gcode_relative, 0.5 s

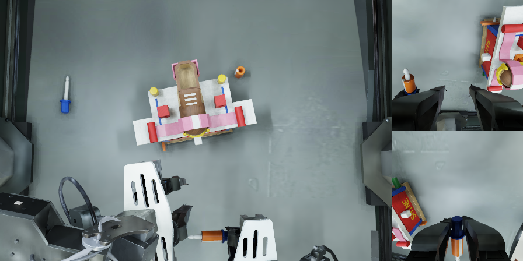R -127 -66 149, 20 15 -97, -98 5 -20, 13. L -46 19 214, 14 -30 -94, 98 16 10, 31. Camera 24 -4 714, 7 0 -100, 0 -100 -1

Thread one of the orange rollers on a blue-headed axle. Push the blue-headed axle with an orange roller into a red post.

T1 G91 G1 X44.9 Y-1.5 Z26.4 A0.9 B9.8 C-27.0 S0.0
T2 G91 G1 X109.4 Y30.4 Z-12.4 A5.5 B2.1 C17.1 S0.0
